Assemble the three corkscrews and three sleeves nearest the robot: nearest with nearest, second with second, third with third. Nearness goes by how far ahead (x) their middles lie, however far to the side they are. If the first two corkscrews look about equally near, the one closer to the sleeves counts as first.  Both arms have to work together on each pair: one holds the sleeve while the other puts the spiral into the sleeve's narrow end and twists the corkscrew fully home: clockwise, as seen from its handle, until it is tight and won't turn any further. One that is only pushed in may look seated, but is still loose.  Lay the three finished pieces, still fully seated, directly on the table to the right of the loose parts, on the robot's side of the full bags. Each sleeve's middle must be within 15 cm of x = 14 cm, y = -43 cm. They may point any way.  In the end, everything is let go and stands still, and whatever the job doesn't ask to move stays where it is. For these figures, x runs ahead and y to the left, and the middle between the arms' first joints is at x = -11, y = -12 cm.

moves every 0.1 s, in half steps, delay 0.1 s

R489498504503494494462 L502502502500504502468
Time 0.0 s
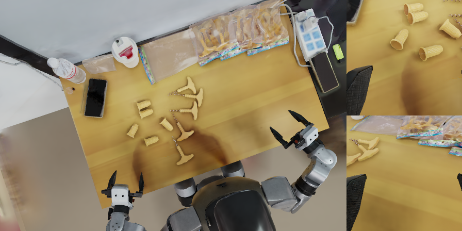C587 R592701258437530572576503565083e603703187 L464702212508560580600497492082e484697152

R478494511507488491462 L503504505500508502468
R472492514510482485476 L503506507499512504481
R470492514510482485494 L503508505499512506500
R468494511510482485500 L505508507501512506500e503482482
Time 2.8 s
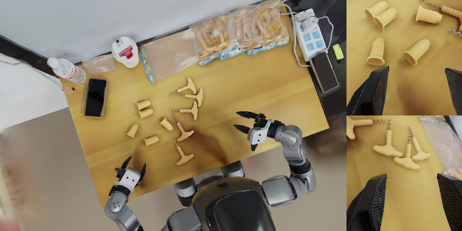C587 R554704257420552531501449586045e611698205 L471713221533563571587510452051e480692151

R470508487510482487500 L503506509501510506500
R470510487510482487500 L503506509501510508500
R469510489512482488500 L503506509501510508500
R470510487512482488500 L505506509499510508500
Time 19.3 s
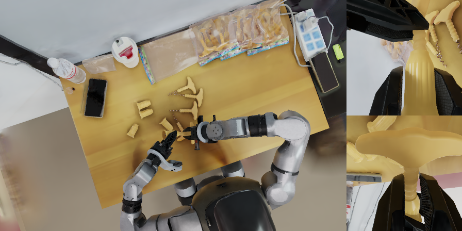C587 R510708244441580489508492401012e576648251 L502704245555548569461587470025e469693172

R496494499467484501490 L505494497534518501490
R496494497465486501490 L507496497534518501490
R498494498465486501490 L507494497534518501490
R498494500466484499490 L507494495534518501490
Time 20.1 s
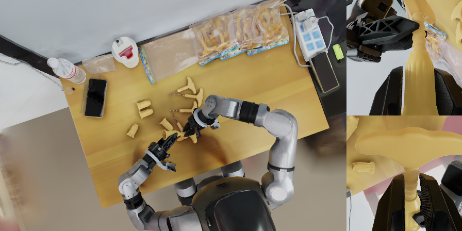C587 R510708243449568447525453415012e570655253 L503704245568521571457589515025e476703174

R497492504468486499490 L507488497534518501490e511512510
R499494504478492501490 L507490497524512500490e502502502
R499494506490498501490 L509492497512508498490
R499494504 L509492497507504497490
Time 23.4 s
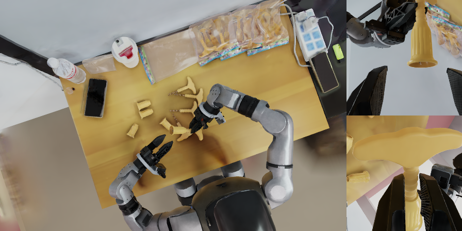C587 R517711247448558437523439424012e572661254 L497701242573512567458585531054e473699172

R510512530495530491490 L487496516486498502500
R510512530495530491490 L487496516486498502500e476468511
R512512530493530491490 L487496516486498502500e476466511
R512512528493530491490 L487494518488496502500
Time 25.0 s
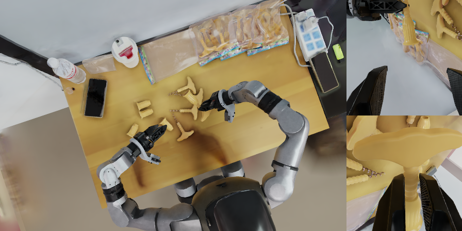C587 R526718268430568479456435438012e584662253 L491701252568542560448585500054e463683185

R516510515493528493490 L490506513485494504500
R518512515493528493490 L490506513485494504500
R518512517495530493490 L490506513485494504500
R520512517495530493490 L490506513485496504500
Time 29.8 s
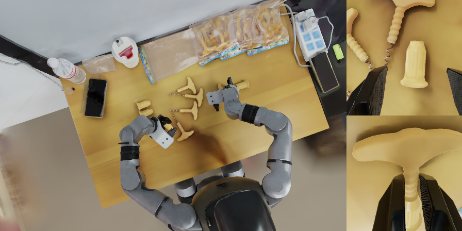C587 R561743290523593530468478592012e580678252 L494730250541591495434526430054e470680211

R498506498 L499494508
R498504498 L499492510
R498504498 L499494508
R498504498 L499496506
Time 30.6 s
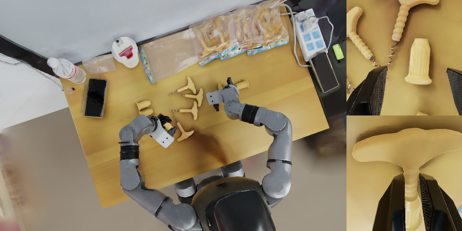C587 R561743290523593530468478592012e580679252 L494729251541591497434527430054e471679211

R501504496500498500514 L502512498495502509488
R501504496500500500513 L504524499491502519488
R501502496500500500510 L505528497491502523493
R503490496498500500506 L503526496493502519500
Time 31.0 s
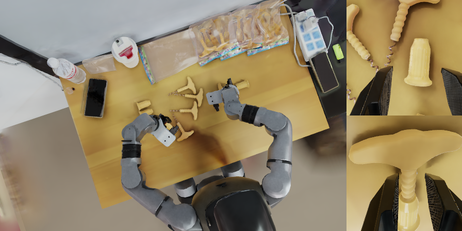C587 R560743290522592532467476591023e580679252 L495731251537593495434522429043e471679212

R501478496498500500505 L501520496496502516500
R500468500 L500518498496504516500
R497460506 L500518498496504516500
R499460504 L500518498496504516500
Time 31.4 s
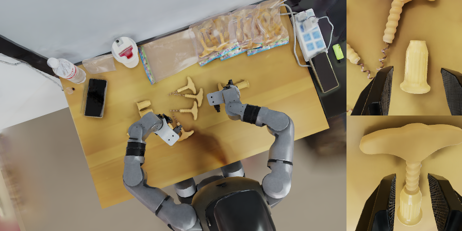C587 R561740289523593530467479592028e581676253 L496734251529595491432514428043e473680214

R497460504 L500518498496502514500
R497472504 L500524498493504521500
R497484504 L500530498489504531500
R499490504 L498530498492504525500
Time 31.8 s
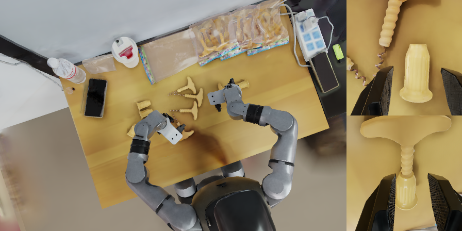C587 R561736289523593530466479592028e582674253 L497737251521597488430506428043e474680215

R499490506 L494526497496502514500e510498512
R499490508 L494518497499502506500e505494507
R499490508 L496514497
R499494506 L503508496
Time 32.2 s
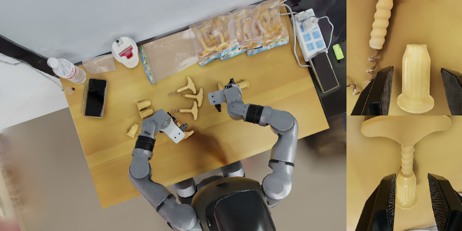C587 R561735289523593530467479592028e582673253 L496741250512598486429498429043e476680218

R500496502 L504504499
L504502499
hold
hold
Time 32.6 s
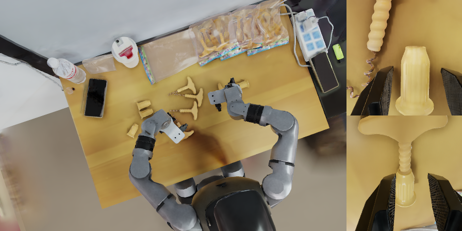C587 R561734289523593530467478592028e582673253 L496742250512598485429498429043e477680218

hold
L500500500500500500460
L500500500500500500460
L500500500500500500473
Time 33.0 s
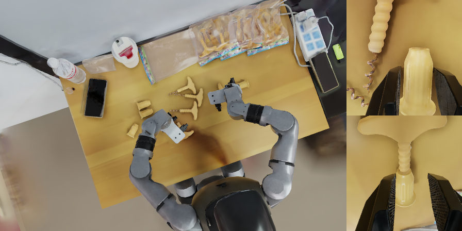C587 R561734289522593531467478592028e582673253 L496742250512598485429498429026e477681218

L500500500500500500477
L500500500500500500477
L500500500500500500477
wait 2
L500488500
L500476500
L500466500
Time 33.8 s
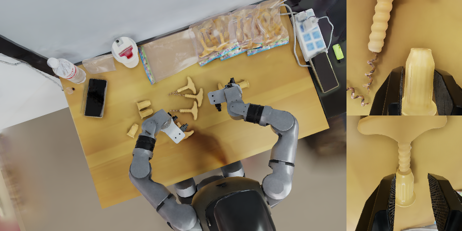C587 R561734289522593531467478592028e582673253 L496741250512598485429498429024e476680218

L500464502
L502464500
L502464500
R491496493500494498517 L504468503503498494490
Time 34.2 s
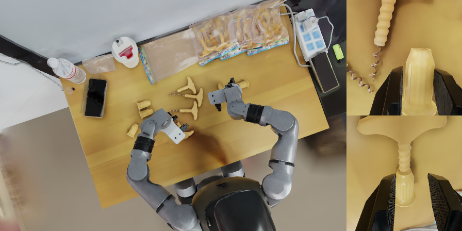C587 R561734289522593531467478592028e582673253 L496735250511598485429498430024e475677217

R484492487500488498517 L507472505506498489490e489476494
R479490481501482496508 L507476507508498485490e489478492
R479490479501480496500 L507480505509500483490
R479488479501482496500 L510482503507500481490
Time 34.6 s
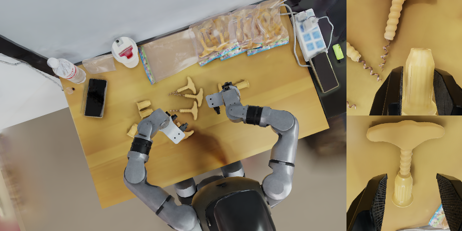C587 R557733287520592533459478588044e581671253 L497731252518598490430505429024e473674216

R484490484501486496500 L508482503506500485490
R484494484501486496500 L509482505508498485490
R481496481501482496500 L507482507509498483490
R475496478501480496500 L509480507509498481490
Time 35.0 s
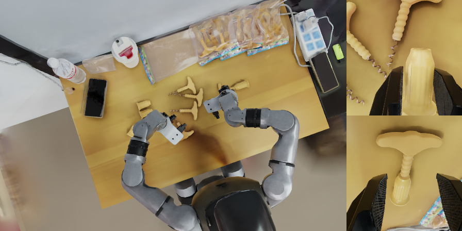C587 R555731284519592534452478585044e581670254 L497728252525597493431513429024e472673215

R475496478501480494500 L509478509509498481490
R475496478501480494500 L505478509511498481490
R477498478501480496500 L507478509509498483490
R477498478501480496500 L507478509509498483490
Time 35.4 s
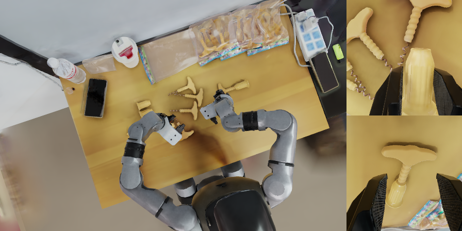C587 R550730280517591537441479578044e578669254 L499725253535594499433524429024e471673213

R475498478501480496500 L507478509509498483490
R475498476501480496500 L507478509509498483490
R477500476501480496500 L507478509508498485490
R477500478501480496500 L506478511508498485490
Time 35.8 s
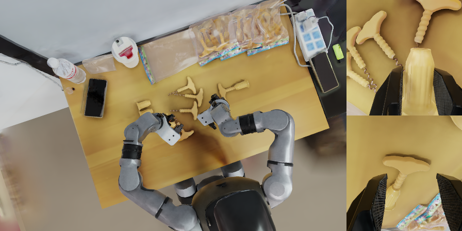C587 R546729277514591539433480571044e576668254 L500723255542591502436532430024e470673212

R475500478501480494500 L504478511508496485490
R475500478501480494500 L505478509508496485490
R475502476501480496500 L505478509508498485490
R477502476501482496500 L507478509506498485490
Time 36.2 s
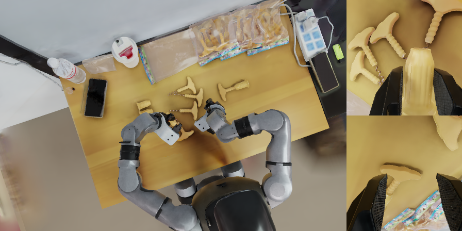C587 R541729272511591541424482562044e572667254 L501719256549587507439540431024e469673212

R475502476501480496500 L506478511506498485490
R477502478501480496500 L509476509508498485490
R477504478501480496500 L509478509508498485490
R475504476501480496500 L507476509508498485490
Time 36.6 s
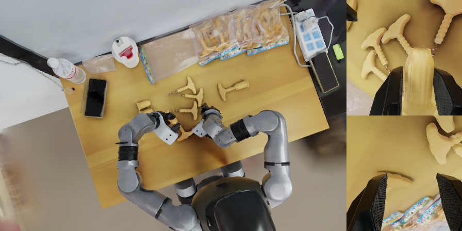C587 R536729268508590542417483553044e568667254 L501717258555583511443546432024e469673211

R475502476501480496500 L505478509508498485490
R477502476501480496500 L507476509508498485490
R477504476501480494500 L507476509508498485490
R475506476499478494500 L505476509509498483490
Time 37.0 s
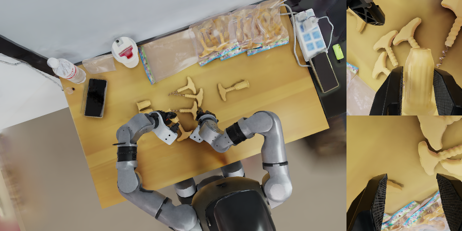C587 R532729265505590543412484544044e565667254 L503714259560579513446552433024e469673211

R475506476499478496500 L505476509509498483490
R477506478501480496500 L505476509508498485490
R477504478501480496500 L509476509508498485490
R475504478501480496500 L509476509509498483490
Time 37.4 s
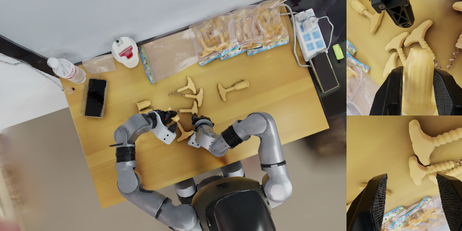C587 R528729261502590544407486533044e561666253 L503711260565574517451558435024e469674211

R475506476501480496500 L509474509509498483490
R475508476501480496500 L509474509511498481490
R477506478501480496500 L509474507509498483490
R477506480501478494500 L507474507509498483490
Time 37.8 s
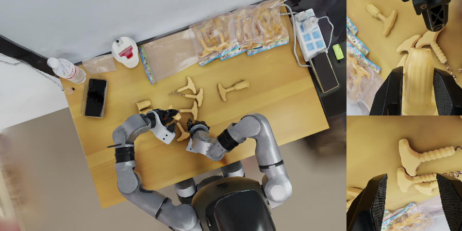C587 R523730256498590544403488520044e556666251 L504708261572566521458566438024e469675211

R479506481501474494500 L507474507509498483490
R481508481501474494500e490506497 L507476507511498483490
R484506484501478496500 L507478507508500485490
R482506483501476496500 L507478505508500485490
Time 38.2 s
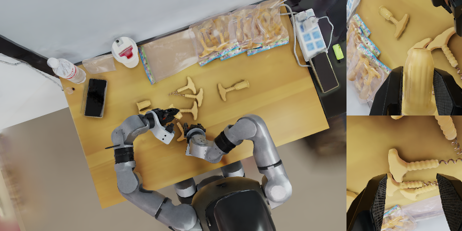C587 R519730254494590544401490507044e554666250 L505705262576560524463571440024e469675210

R484508484501474494500 L505480505508498485490
R484508484501472494500 L504480503508498487490
R488506486501476494500 L503480505508498489490
R488506488501474496500 L501482504506498489490
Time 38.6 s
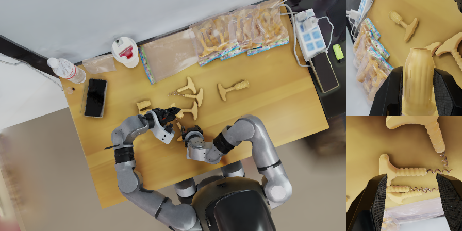C587 R517731251491590543400493493044e553666250 L506703263579555527468575442024e469676210

R490506488501472494500 L501484504506498489490
R490508488499472494500 L502482502506498489490
R491506491501478496500 L504484503505498491490
R493506493501478496500 L504484503505498491490
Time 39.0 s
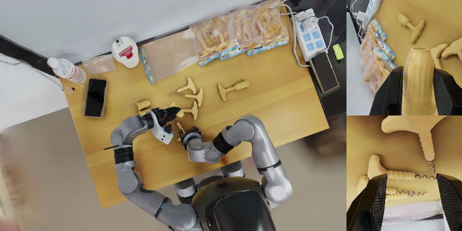C587 R515731249486590541403496477044e552664249 L507702263582550529472578444024e469677210

R495506493501480496500 L502486502505498491490
R495506491499480496500 L502486500505500491490
R495506493501482496500 L502486500505500491490
R495506495501484496500 L502484502505498491490
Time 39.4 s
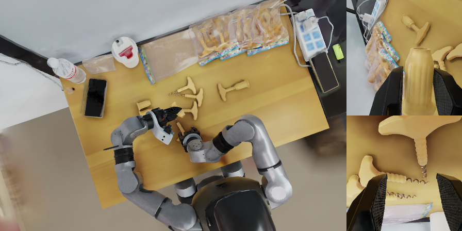C587 R514732248483590540406497466044e552663249 L507700263584546530475580446024e469677210

R495506495501486496500 L504486503505498491490
R493506493501486496500 L502486500505498491490
R493506493501486496500 L502486500505500491490
R495508493500486498500 L502486498507500491490e501514496
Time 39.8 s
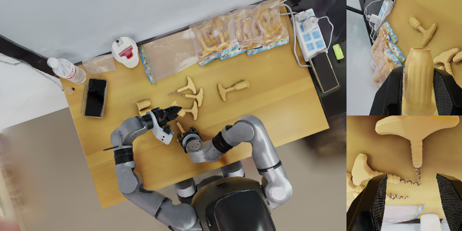C587 R512732247482590539408499460044e552663249 L508699264585542532479582447024e469678209

R495508493501484496500 L502484500508498489490
R495508491501482496500 L502484500508498489490
R495506493501484496500 L504486501507500493490
R499506496500490498500 L504490501505500495490
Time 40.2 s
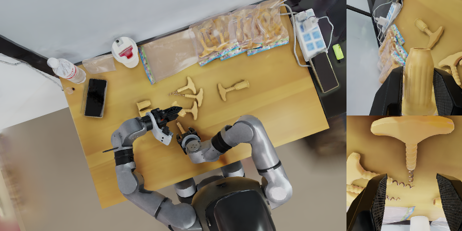C587 R511733246480591537412500452044e551662249 L508698264587536534484585449024e469680209

R500504498 L502494498
R500504498 L503498496
R500504498
R500504498
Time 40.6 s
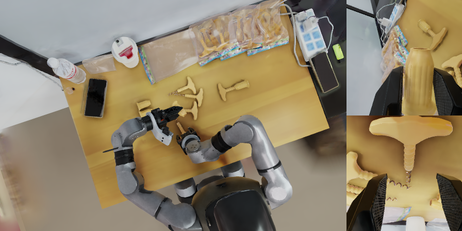C587 R511733246479591537414500450044e551662249 L508697264587535534486585450024e469680208

R502504498
hold
hold
hold
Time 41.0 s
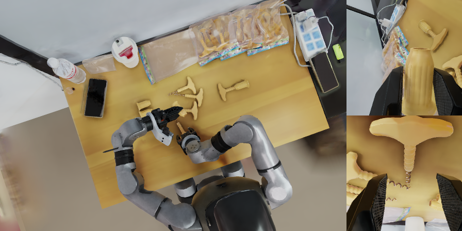C587 R511733246479591537414501449044e551662249 L509697264587534534486586450024e469680208

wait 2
R497516508500500500488
R494532513500498500488
R491542517500496500494
R491542519500494498500
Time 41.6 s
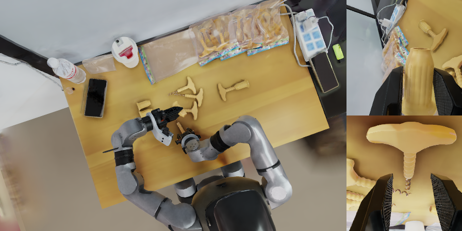C587 R511737247479591536414500449033e550665248 L508697264587534534486586451024e469680208

R494536515
R496532512
R499520508
R499512508
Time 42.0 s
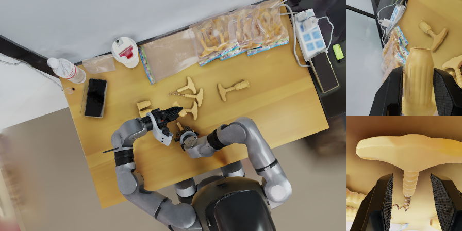C587 R509744248478591535415501447033e549669248 L508697264587534534486586451024e469680208

R501506504
R504506503
R506506501
R506506501
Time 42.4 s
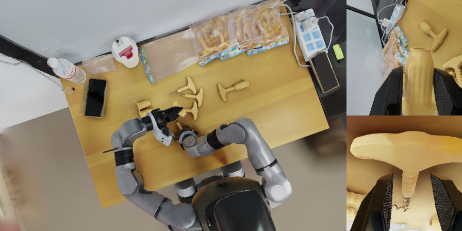C587 R509744249478591536416500446033e549670247 L508697264587534534486586451024e469680208

R506506499
R506506499
R506506499500502498468
R506506499500502498468
R510506501501502496482
R510506501499502496489
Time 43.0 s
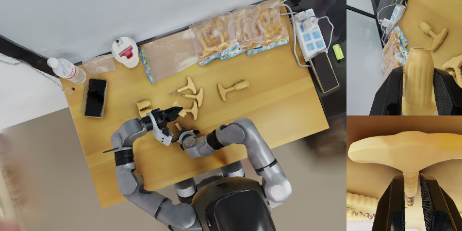C587 R508744249476590536416499446012e549670247 L508697264587534534486586451024e469680208

R510506501499500496489
R510506501499502496489
R510506503
R510506503
R508468503
R508432503
R511406494484498510490
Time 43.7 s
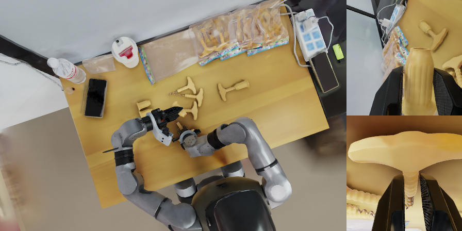C587 R509741250478590537415502447012e551667248 L508697264587534534486586451024e469680208

R519406481468494522490
R528408474460492526490e613446527
R525408465459488528490e616456511
R521406465459486530490
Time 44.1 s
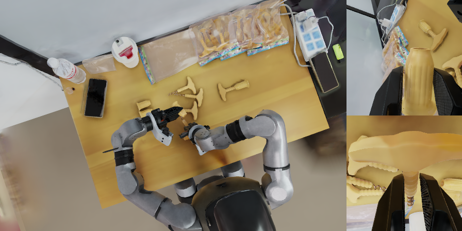C587 R516722251467592521416481450012e568655252 L508697264587534534486586451024e469680208

R523404467459486530490
R523402469459488530490
R524402471459488530490
R520406477459488530490
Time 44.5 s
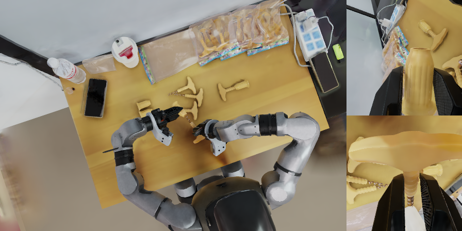C587 R521709248453588501422459453012e585650250 L508697264587534534486586451024e469680208

R515408482459488532490
R506424487459490532490
R499440490459492532490e516524500
R495454493461494531490e507530507
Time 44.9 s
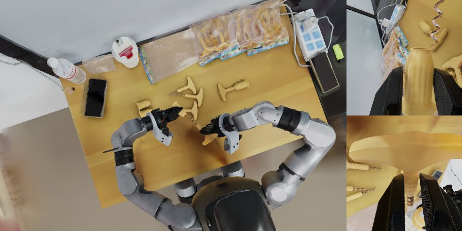C587 R525696246439575476434434464012e593650246 L508697264587534534486586451024e469680208

R490454499467494531490
R488460500483496522490
R490472499492498513490
R492480497497500510490
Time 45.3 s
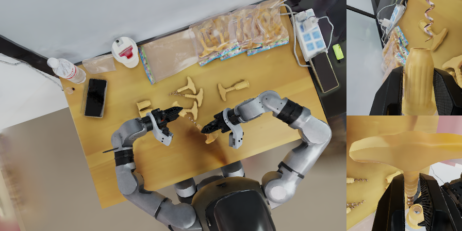C587 R525693246432565465441424472012e594654248 L508697264587534534486586451024e469680208

R490482499497500508490
R492482499497500506490
R492484499499500506490
R494486499
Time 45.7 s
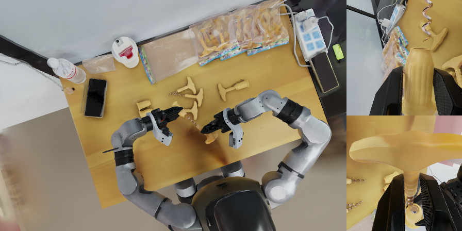C587 R524691246431563464443422473012e594654248 L508697264587534534486586451024e469680208

R496492499
R498496500
hold
hold
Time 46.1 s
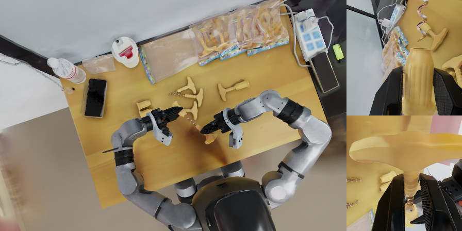C587 R524690246430562464444422473012e594653247 L508697264587534534486586451024e469680208

hold
R498496500496504497490
R496494499495508493490
R498496500495508491490
R497502504495506493490
R497506506497504495490
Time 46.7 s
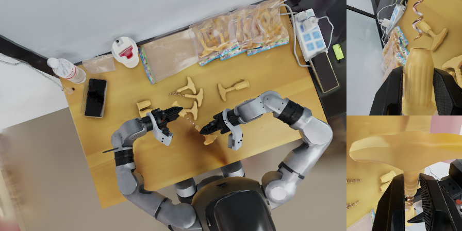C587 R523689246431563465442422476012e593652247 L508697264587534534486586451024e469680208

R495506507
R497508508
R495508509
R497508510
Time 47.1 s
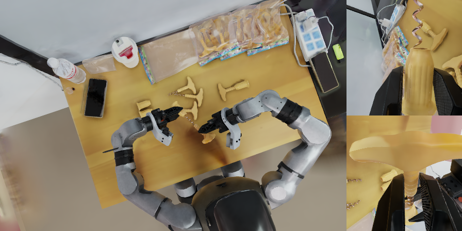C587 R522689247431563466441423478012e592652248 L508697264587534534486586451024e469680208

R497508508
R497506510
R495506509
R495506509 L502500498
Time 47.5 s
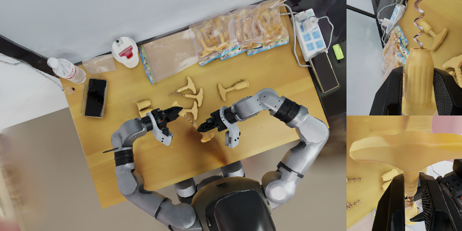C587 R521690247431564465440423478012e591653249 L508697264587534534486586451024e469680208

R493506509 L505498497
R493506509 L507498495
R495506509 L505500495
R495506509 L507500495
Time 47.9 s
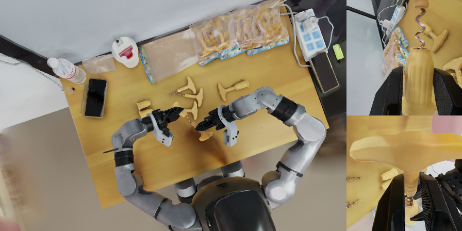C587 R520690249431563466440423478012e590653249 L509696263588534534486586451024e468680207

R495506507 L507500495
R495506507 L507498495
R495504507 L505500495
R495504507 L505498497
